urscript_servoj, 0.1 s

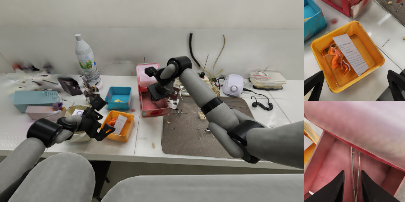R joints -22 -1 -28 -94 29 84 9, 556 48 162, 31 31 -90, 57 -82 -9, 23. L joints 33 62 28 -138 31 39 -39, 439 251 129, 50 -50 -71, -71 -71 0, 89. Torso joints 696. Base. Camera 65 60 647, 70 0 -72, -1 -100 -1
servoj([-0.3758, -0.0200, -0.4807, -1.6466, 0.5129, 1.4595, 0.1616]) # right
rq_move(190) # right
servoj([0.5838, 1.0905, 0.4923, -2.4067, 0.5430, 0.6741, -0.6890]) # left
rq_move(3) # left
set_torso([0.696])
set_base([0.000, 0.000, 0.0000])

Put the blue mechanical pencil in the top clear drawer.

servoj([-0.3811, -0.0167, -0.4539, -1.7294, 0.5492, 1.5170, 0.1716]) # right
rq_move(187) # right
set_base([0.000, 0.000, 0.0005])
